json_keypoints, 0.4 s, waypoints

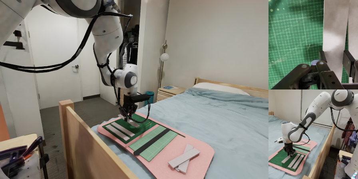R 593 115 77, -3 -2 -100, -100 -1 3, 30. Camera 156 -421 458, 64 72 -26, 76 -65 7
{"arm": {"points": [597.2, 116.9, 196.8, 618.3, 115.2, 76.1, 568.5, 114.9, 77.7]}}

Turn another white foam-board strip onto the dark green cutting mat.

{"arm": {"points": [593.6, 110.4, 165.6, 603.7, 111.5, 45.7, 583.8, 109.0, 45.6]}}
